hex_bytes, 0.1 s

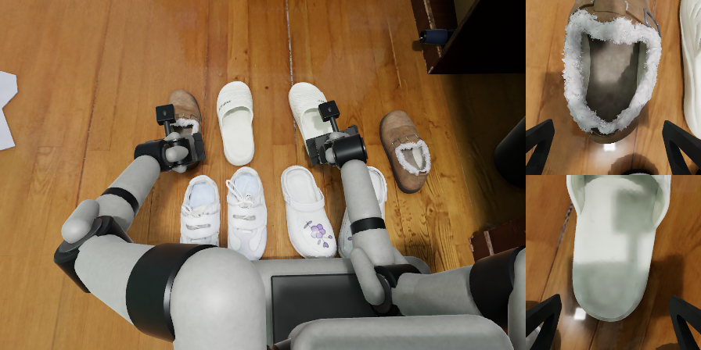R 188 918 470, -9 87 48, 95 -7 30, 89. L -201 897 443, -2 86 50, 98 -7 16, 89. Camera 988, 1 92 38, 100 -1 0

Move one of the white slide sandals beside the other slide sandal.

7F27F37FD7E980E895000800800800800800800000
